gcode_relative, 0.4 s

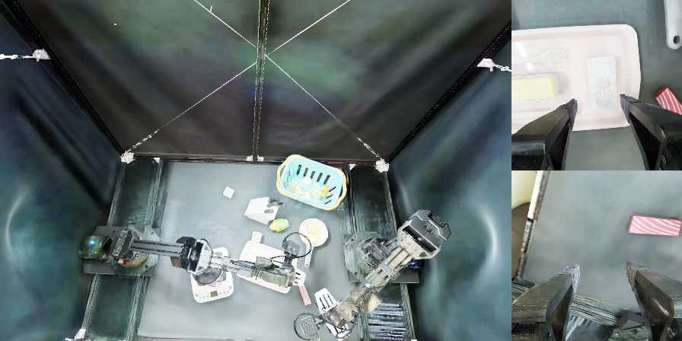R -211 -257 108, -6 5 -100, 90 43 -3, 46. L -66 -109 71, 23 -6 -97, -30 -95 -1, 45. Camera -212 12 1258, 43 -1 -90, 3 -100 3

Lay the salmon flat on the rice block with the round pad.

T1 G91 G1 X15.5 Y10.6 Z-7.9 A0.2 B-1.9 C19.8 S46.7
T2 G91 G1 X35.0 Y36.7 Z8.6 A3.1 B2.4 C-5.3 S44.6
